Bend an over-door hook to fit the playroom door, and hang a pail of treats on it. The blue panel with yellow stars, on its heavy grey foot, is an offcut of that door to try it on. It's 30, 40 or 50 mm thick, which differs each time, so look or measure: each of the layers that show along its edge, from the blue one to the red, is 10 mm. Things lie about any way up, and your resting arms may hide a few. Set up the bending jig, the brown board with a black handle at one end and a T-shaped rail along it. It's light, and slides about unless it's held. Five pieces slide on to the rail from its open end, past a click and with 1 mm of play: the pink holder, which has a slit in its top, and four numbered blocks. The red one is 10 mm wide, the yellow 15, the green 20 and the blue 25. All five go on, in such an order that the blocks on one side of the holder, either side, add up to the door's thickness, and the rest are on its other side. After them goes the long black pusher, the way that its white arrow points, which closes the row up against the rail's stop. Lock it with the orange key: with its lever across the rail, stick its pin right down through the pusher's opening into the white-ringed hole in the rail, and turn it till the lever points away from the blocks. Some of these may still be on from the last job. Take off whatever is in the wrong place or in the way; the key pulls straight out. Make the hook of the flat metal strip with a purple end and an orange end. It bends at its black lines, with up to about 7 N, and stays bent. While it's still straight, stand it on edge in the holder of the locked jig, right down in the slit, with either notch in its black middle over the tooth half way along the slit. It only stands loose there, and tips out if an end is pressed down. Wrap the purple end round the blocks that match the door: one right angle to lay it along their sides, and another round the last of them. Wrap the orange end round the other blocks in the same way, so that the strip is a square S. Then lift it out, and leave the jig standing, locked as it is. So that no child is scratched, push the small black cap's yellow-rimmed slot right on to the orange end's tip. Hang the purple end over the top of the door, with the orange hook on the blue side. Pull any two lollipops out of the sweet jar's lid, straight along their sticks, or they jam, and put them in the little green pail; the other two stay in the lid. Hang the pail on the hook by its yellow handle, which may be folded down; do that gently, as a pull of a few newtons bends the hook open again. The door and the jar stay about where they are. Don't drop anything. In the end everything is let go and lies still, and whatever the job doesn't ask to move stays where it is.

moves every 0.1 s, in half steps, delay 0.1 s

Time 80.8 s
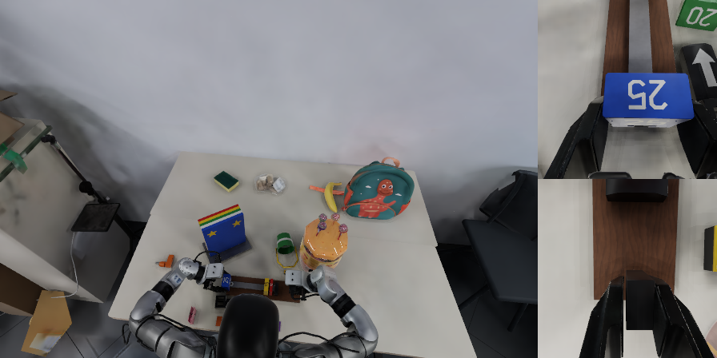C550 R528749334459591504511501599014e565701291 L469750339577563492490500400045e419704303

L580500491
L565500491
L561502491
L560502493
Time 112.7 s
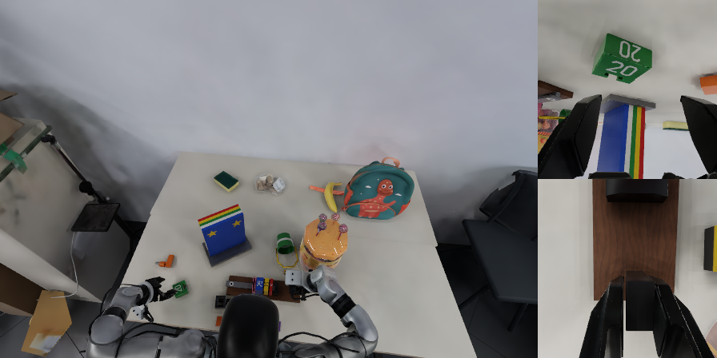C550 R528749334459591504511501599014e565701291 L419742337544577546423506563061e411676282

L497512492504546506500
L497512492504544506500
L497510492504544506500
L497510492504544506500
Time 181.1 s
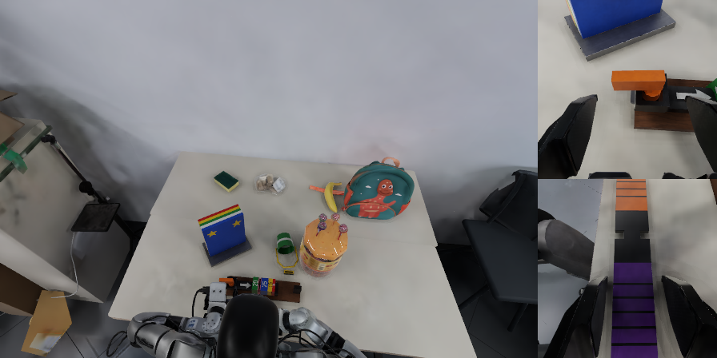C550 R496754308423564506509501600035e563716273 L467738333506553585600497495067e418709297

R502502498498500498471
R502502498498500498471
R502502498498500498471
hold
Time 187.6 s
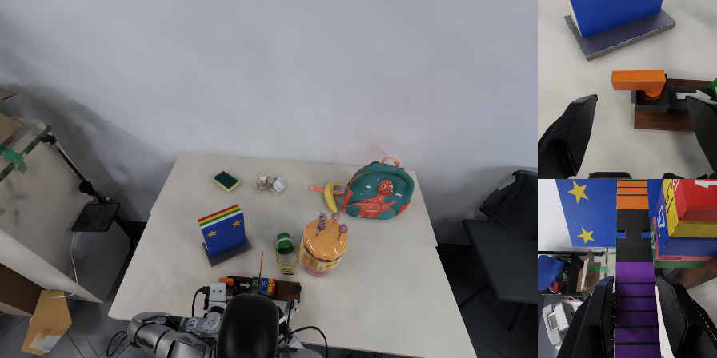C550 R495736326443500582500600500030e536727246 L467738333506553585600497495067e418709297

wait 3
R500506500498500500490
R502510500
R502514500496500502490
R502518500
R502520500
R500518502
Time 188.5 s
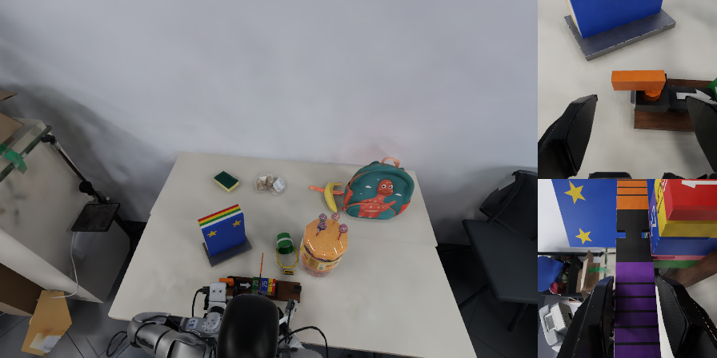C550 R495738326443500582499600499030e536727246 L467738333506553585600497495067e418709297

R500520502
R500520502
R500522500
R500522500
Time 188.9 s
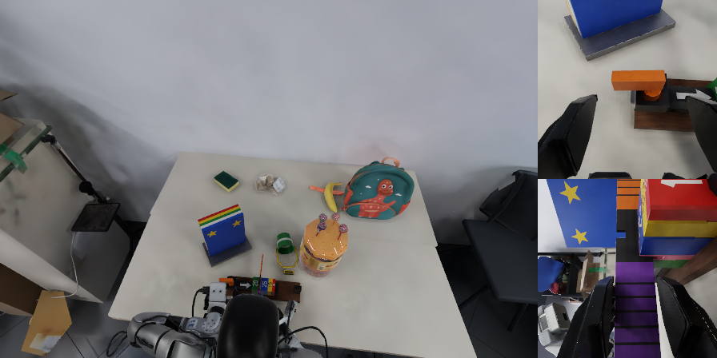C550 R495740326443500582498600499030e536728247 L467738333506553585600497495067e418709297

R500516500
R500510500
R500506500
R500506500
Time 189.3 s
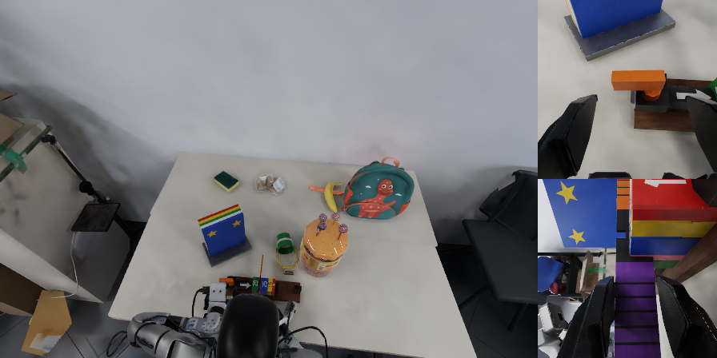C550 R495742326443500582498600499030e536728247 L467738333506553585600497495067e418709297

R500506500
R500506500
hold
hold
hold
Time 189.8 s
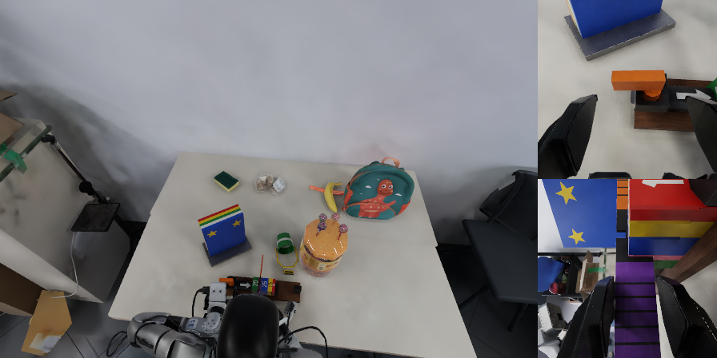C550 R495742326443500582498600499030e536728248 L467738333506553585600497495067e418709297

R500502500498500500514
R502502500498500500508
R502502500498500500506
hold
hold
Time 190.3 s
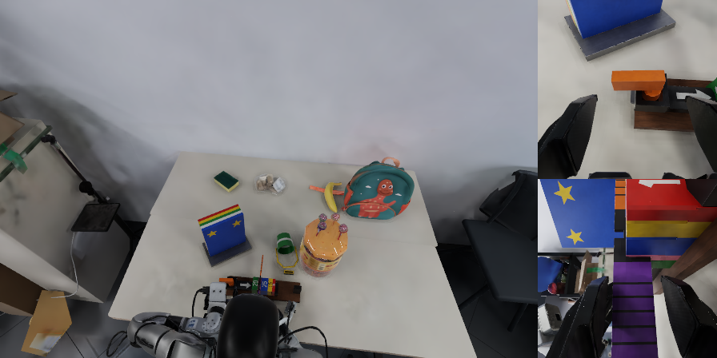C550 R495743326443501582499600498038e536728248 L467738333506553585600497495067e418709297

hold
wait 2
R514500477
R530500455
R542484450505492494500
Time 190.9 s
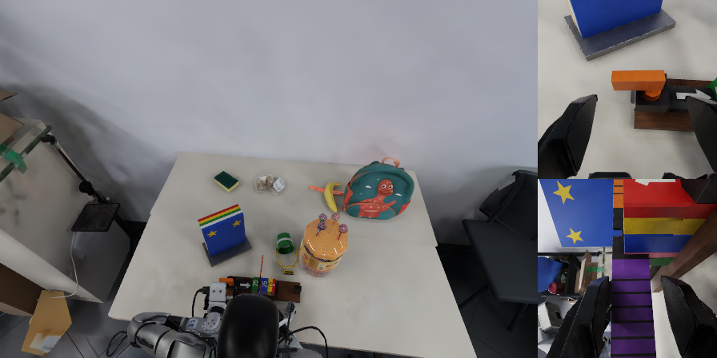C550 R496743324443502582499600497038e537727247 L467738333506553585600497495067e418709297

R541468462511486487500
R533454485516478479500
R526448502518476474500
R523448510518474470500
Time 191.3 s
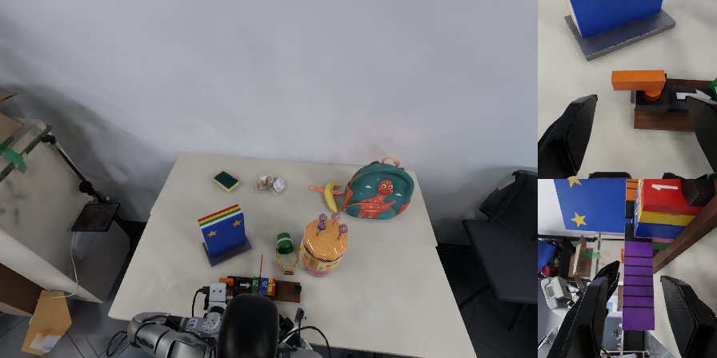C550 R503739317435504576508600502038e546720243 L467738333506553585600497495067e418709297

R523446514520472470500
R523450514518472470500
R525452514518472470500e550474542
R525460514518474470500e542474543
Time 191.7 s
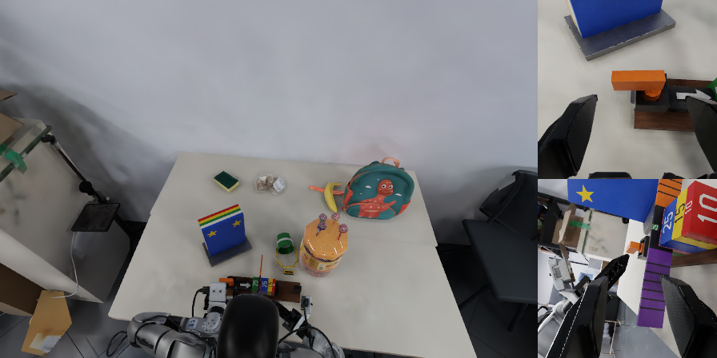C550 R506732319423510563525596515038e557716250 L467738333506553585600497495067e418709297

R525464514520474470500
R527476516519474468500
R530482518520474470500
R532488519517474468500
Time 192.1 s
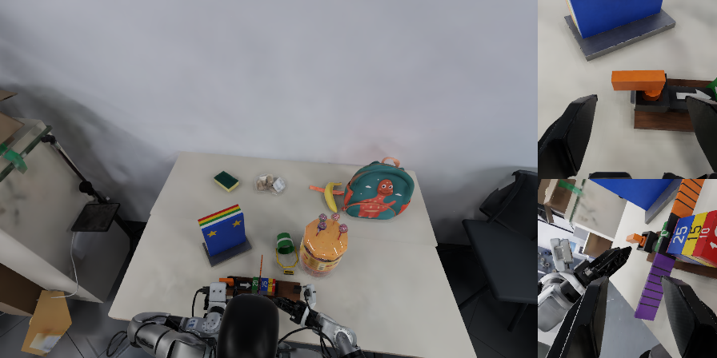C550 R509727320415519549537588531038e564711258 L467738333506553585600497495067e418709297

R532494519519474466500
R534496519519476466500
R534496519519476468500
R532496519519476466500
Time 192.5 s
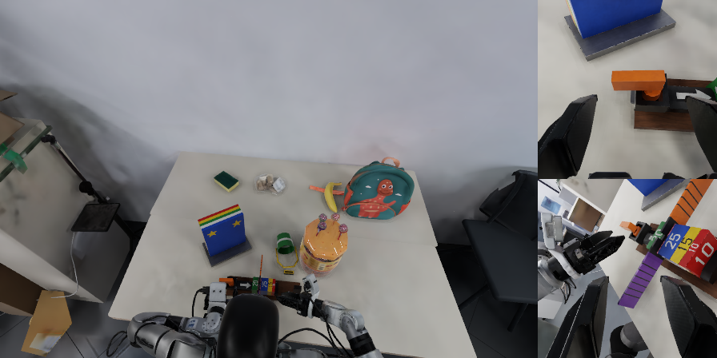C550 R513726322411532534546575548038e569705268 L467738333506553585600497495067e418709297

R532496521519474466500e508478544
R534498521519474466500e505478542
R536498521517476466500
R536500521517476466500
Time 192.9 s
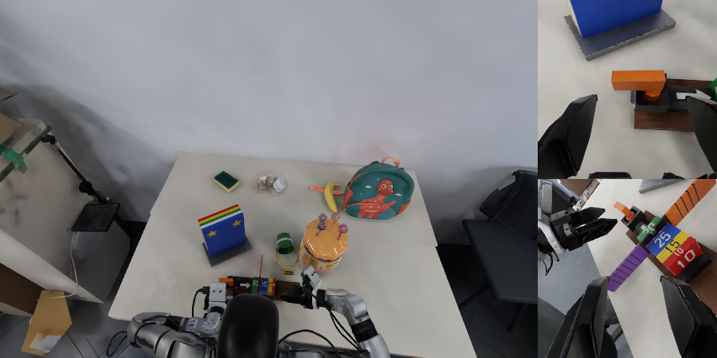C550 R516726324413544522547562562038e570701274 L467738333506553585600497495067e418709297

R534496521519476466500
R534498523521476466500
R536498523521476466500
R534500525521474466500
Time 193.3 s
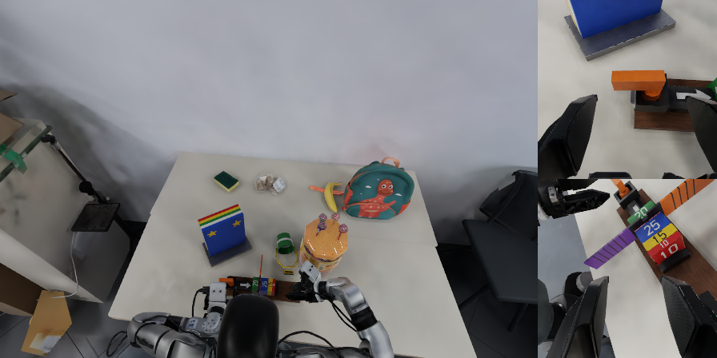C550 R520726325419558511545547576038e570696280 L467738333506553585600497495067e418709297

R536504525521474466500
R536514525521476466500
R536520525523476466500
R534526527525474466500
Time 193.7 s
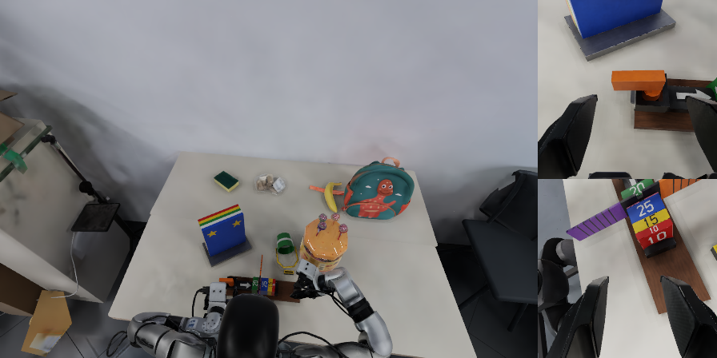C550 R525729327432573502535530589038e570693285 L467738333506553585600497495067e418709297

R535528529525474468500
R533528529524476470500
R530522528522480472500
R524516528520482476500
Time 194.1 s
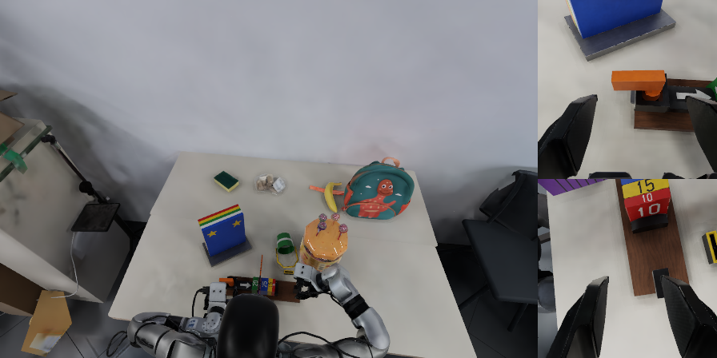C550 R529736329445583499523517596038e569693287 L467738333506553585600497495067e418709297

R518504525515490485500
R516500525515492489500
R518496525515494489500
R516498527515492489500
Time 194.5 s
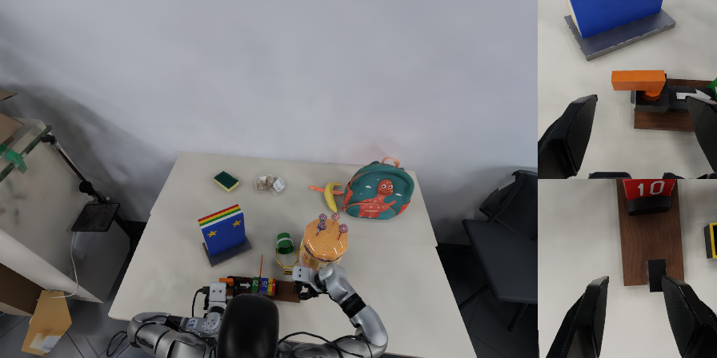C550 R530739329450587498517512598038e568694288 L467738333506553585600497495067e418709297

R518502527515494487500
R520506526515496487500
R520508524513498487500
R520506524511502489500
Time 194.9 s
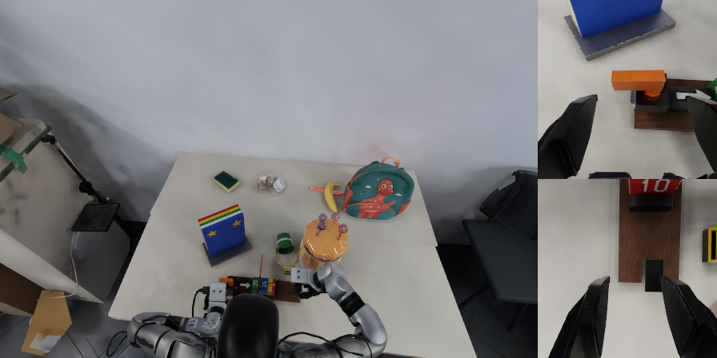C550 R530739330454589498508507599036e568694289 L467738333506553585600497495067e418709297

R518504523509508491500
R518504523507510493500
R518504523508510495500
R518502523508510495500
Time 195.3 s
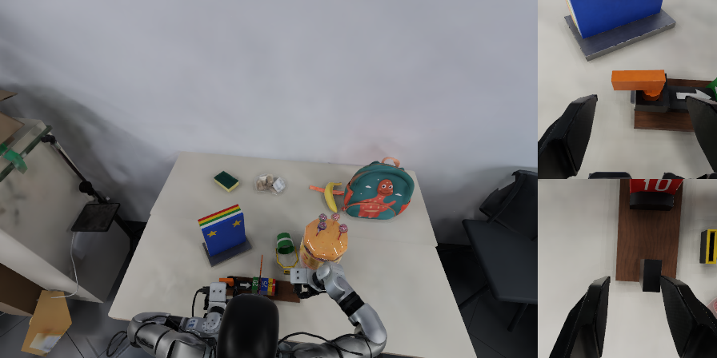C550 R530739331456590498506505600036e568694289 L467738333506553585600497495067e418709297

R518502523508510495500
R518504521505512494500
R518504521505512494500
R512520523507512493500
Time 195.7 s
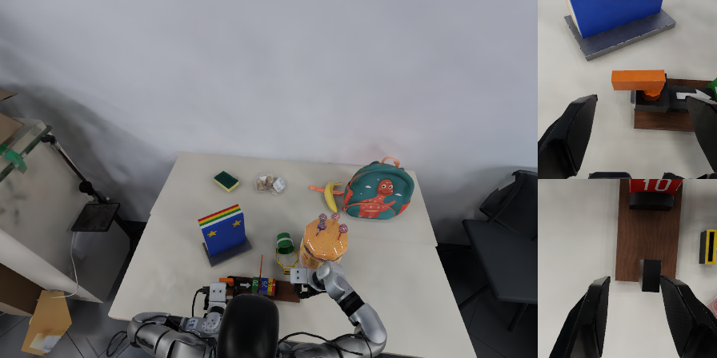C550 R530739331456590498506505600036e568694290 L467738333506553585600497495067e418709297

R506532526509512493500
R502540528509512493500
R503532516504510496500
R504500526510506497500
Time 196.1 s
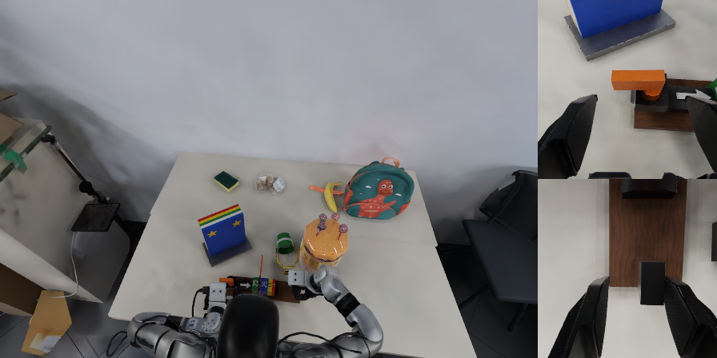C550 R530746331458591499510506599036e567697290 L467738333506553585600497495067e418709297

R504502524510506497500
R502504522510504497500
R504504522510504497500
R504502524508504497500
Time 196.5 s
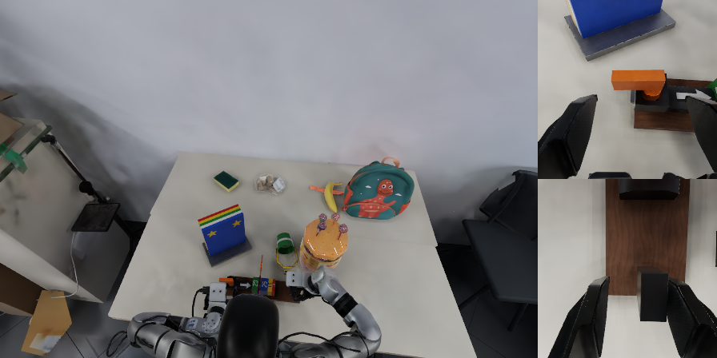C550 R529749331458591500511505599036e566698291 L467738333506553585600497495067e418709297

R502502524508504499500
R504500524508504499500
R506494524510504499500
R508492521508504497500
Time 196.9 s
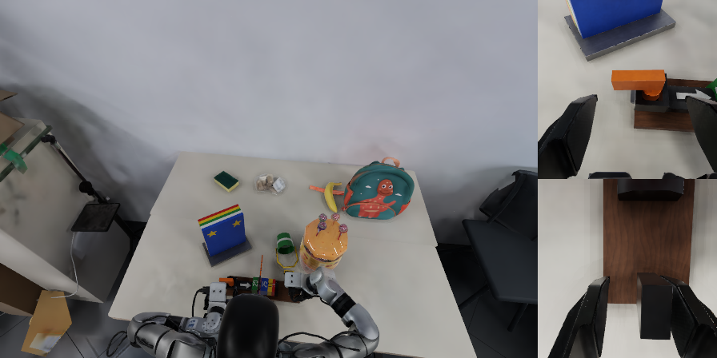C550 R528751332458591500510505599036e566700291 L467738333506553585600497495067e418709297

R508492521508506497500
R508492521508506497500
R510492521508506497464
R508492521508504497464
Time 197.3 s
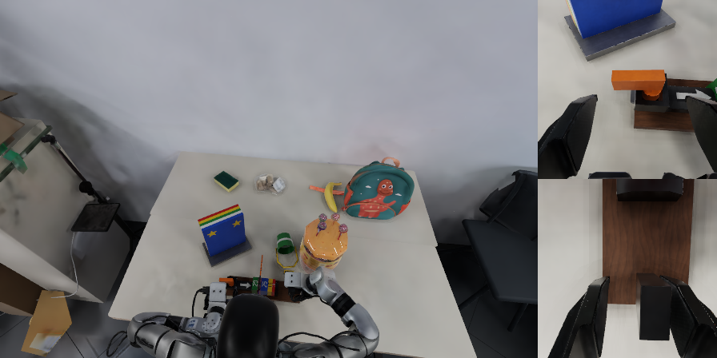C550 R528751333459591502511503599023e566700292 L467738333506553585600497495067e418709297

R507492513504502500477
R507494511504502500487
R507494511504502500487
R505494510504502500487
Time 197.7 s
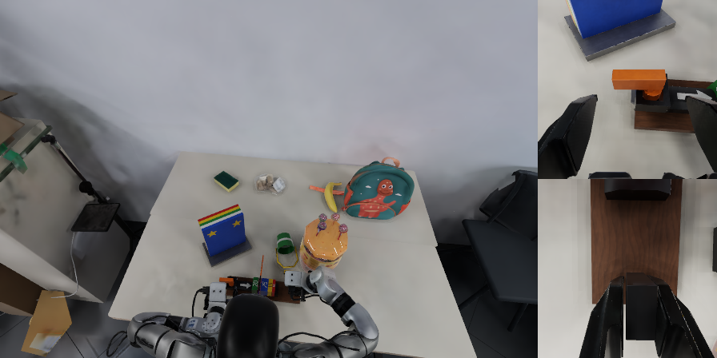C550 R528751333459591502511503599014e566700292 L467738333506553585600497495067e418709297

R503494510
R503494508
R502496506
R500496506
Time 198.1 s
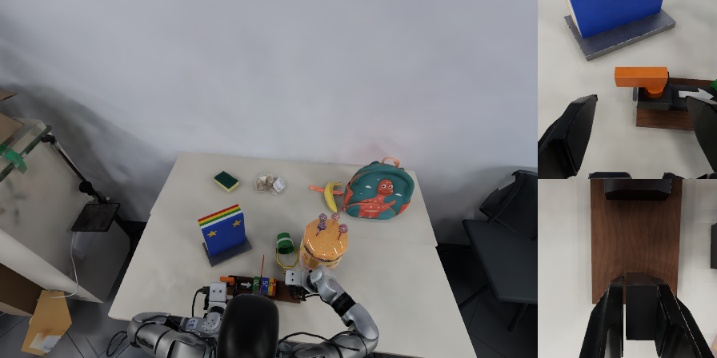C550 R529750334459591503512503599014e566700292 L467738333506553585600497495067e418709297

R498496504
R498498502
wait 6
L510500495500516500494
L519500490500532502494
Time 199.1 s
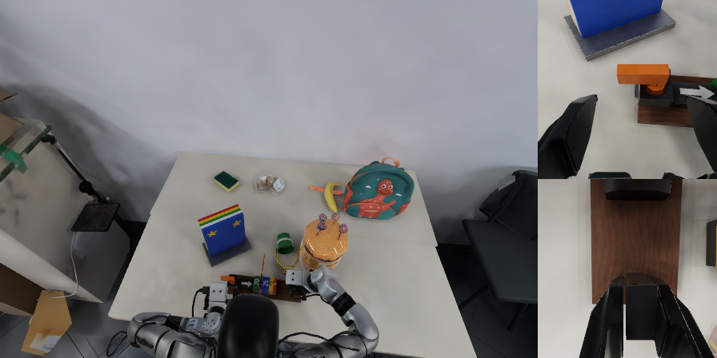C550 R529750334459591504512502599014e566700292 L467738333507553585600497494066e417708297

L525500486498542502489
L533500483498546500492
L534498479498548498489
L536500475496548498493
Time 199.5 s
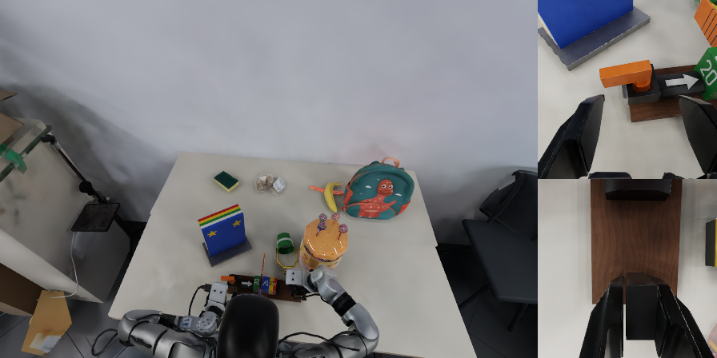C550 R529750334459591504512501599014e566700292 L470738332524553581596500471054e414700297

L536500475496548498489
L536498477496548500492
L532500477496546502489
L530502479496546502492
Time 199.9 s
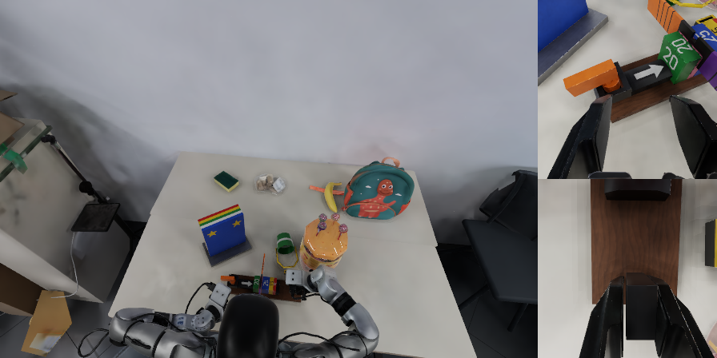C550 R529750334459591504512501599014e566700292 L475738329546554571584500446041e412692296

L526506480496544502489
L523506486498544502492
L523504488498544502489
L523500488500544504492
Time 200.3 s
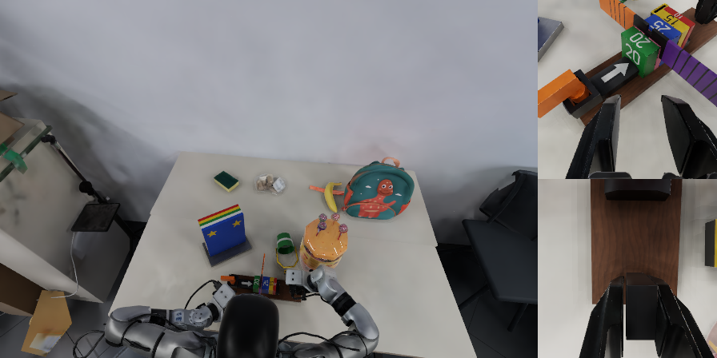C550 R529750334459591504512501599014e566700292 L481738325565556552563498422026e412688295

L523502488500544504489
L521502488500544504493
L521502490500544504490
L521500490500544504493
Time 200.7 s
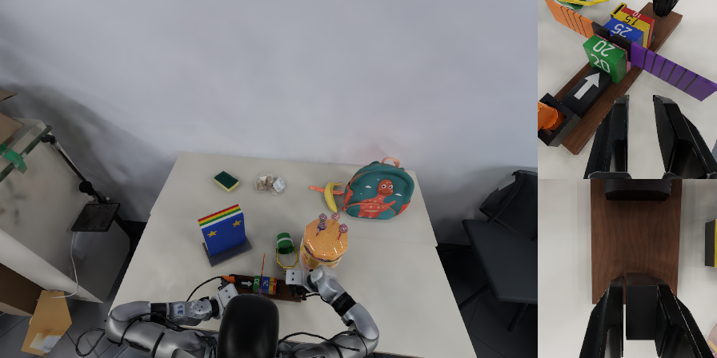C550 R529750334459591504512501599014e566700292 L485738322576557532540499408013e412687297

L521502490500544504493
L521502492502544504500
L516516497502534502493
L510528501502526502500
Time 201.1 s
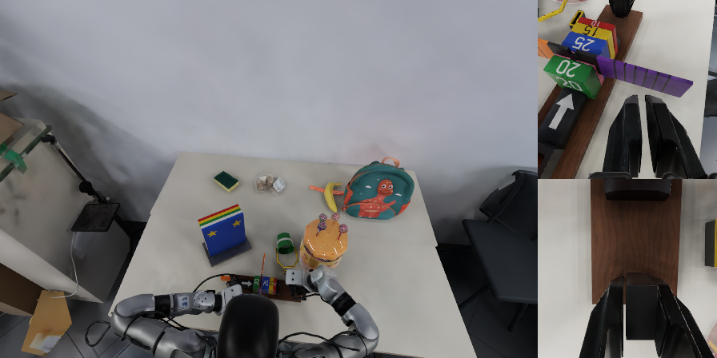C550 R529750334459591504512501599014e566700292 L489739319581558513517498401002e414688300

L504522506502512502500
L500510506
L518500503500496500500
L538498501500492500500
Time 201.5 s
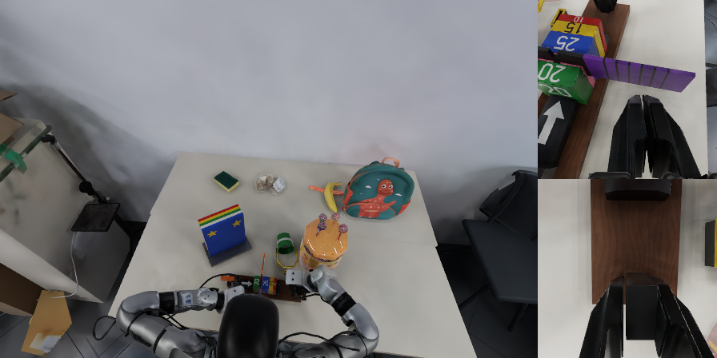C550 R529750334459591504512501599014e566700292 L490742319581558506508499400000e416692304

L552496502500484500500
L552494504500476500500
L552494518500470500500
L550492528502470498500
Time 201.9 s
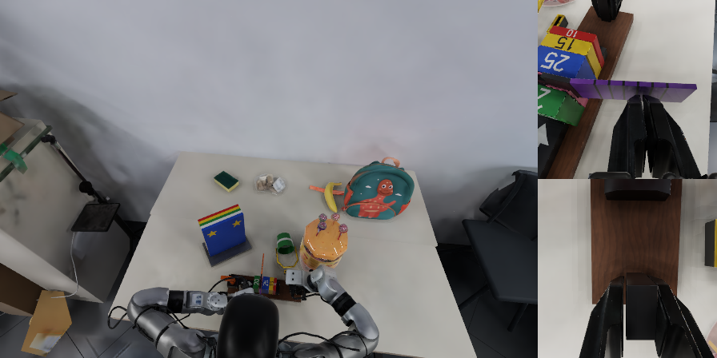C550 R529750334459591504512501599014e566700292 L498743319579559513517499402000e420696308

L542492543502470498500
L532492552502470498500
L520492547502476500500
L512492547504480500500
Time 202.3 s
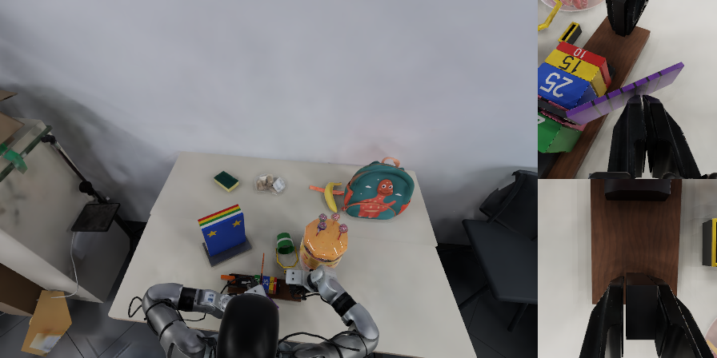C550 R529750335459591505513501599014e566700292 L505743322577559524531497405000e426700313

L508490548504482500500
L508490548506484498500
L505488540506486498500
L503488532506490498500
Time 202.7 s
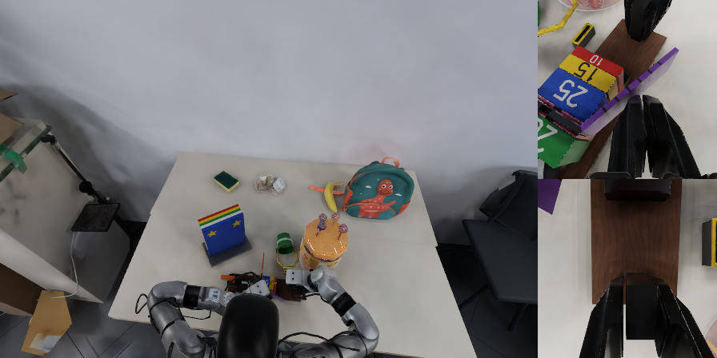C550 R529750335459591505513501599014e566700292 L506744326574560529538497408000e429701315

L502486526506492498500
L501486518506494498500
L503488512506494498500
L502488506506494498500
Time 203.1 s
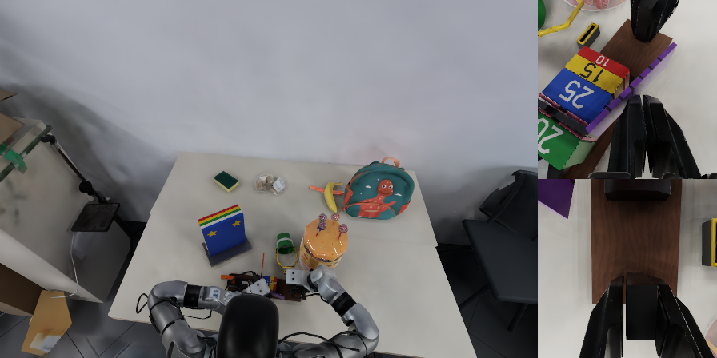C550 R529750335459591505513501599014e566700292 L506744327574560530539497408000e429702315

L504490500506496498500
L506490496
L506492498
L506492500
